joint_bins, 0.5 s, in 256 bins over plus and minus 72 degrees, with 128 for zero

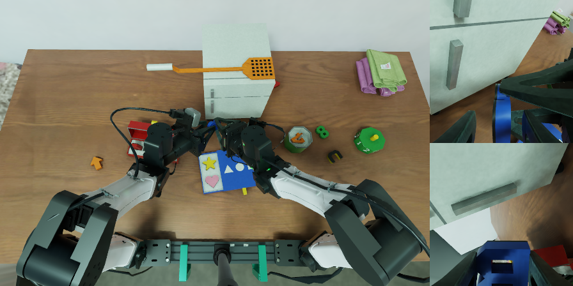R joints 36 96 37 36 -2 103, 363 12 138, 73 56 -39, -45 -3 -89, 35. L joints -21 90 29 41 26 -12, 353 47 150, 64 -70 -31, -62 -71 33, 35. Camera 67 33 794, 34 -1 -94, 0 -100 1

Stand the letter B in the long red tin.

128 128 128 128 128 128 83 128 128 128 128 128 128 92
